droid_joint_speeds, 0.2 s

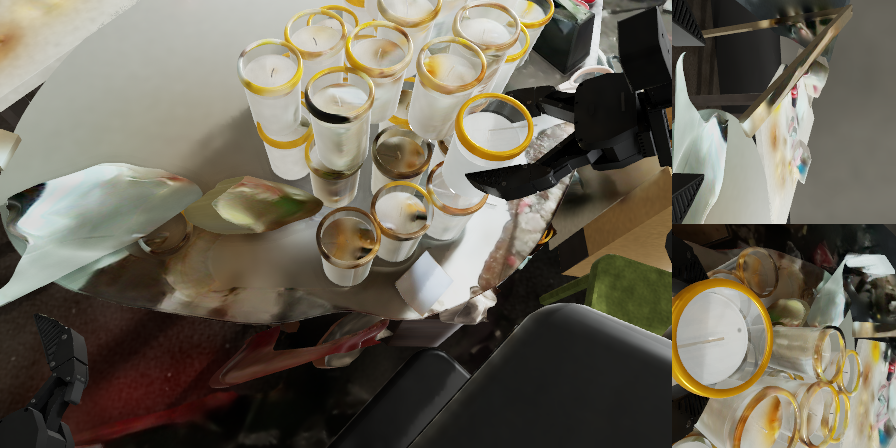R joints -38 -160 80 -159 -80 -18 23, 265 -302 189, 64 43 -64, 56 -83 0, 76. L joints 7 9 15 -157 13 70 -11, 479 237 173, 95 -15 -27, -16 -99 -1, 108. Camera 159 35 686, 29 -28 -92, -70 -72 0

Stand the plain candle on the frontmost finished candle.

[0.02, 0.03, -0.05, -0.04, -0.03, 0.02, -0.07, 0.44, 0.00, 0.00, 0.00, 0.00, 0.00, 0.00, 0.00, 0.00]
